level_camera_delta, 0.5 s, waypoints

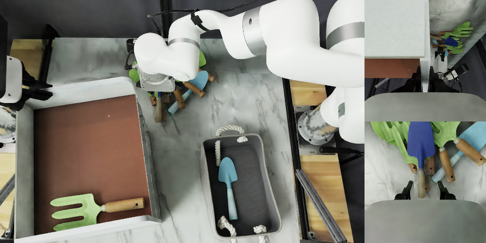R -73 875 418, 0 100 8, 100 0 -5, 40. L -315 612 295, 63 77 11, -17 0 99, 11. Camera 1007, 0 94 34, 100 0 0

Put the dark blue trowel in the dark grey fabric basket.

R475515495500500500501 L501500501500499500489
